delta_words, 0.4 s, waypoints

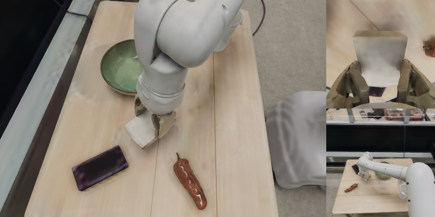R -31 479 207, -20 96 -18, 66 0 -75, 65. Camera 554, 0 89 46, 100 0 0

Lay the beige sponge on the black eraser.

R left 83 near 67 cw 8 close 41
